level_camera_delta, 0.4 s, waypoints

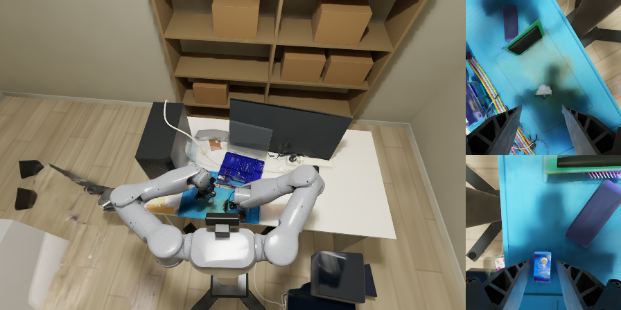R 44 1314 424, -1 100 0, 10 0 100, 26. L -142 1218 501, 11 99 4, -61 10 -78, 44. Camera 1329, -1 85 52, 100 1 0

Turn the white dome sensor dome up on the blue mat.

R502447502501499499502 L499499502500500500501
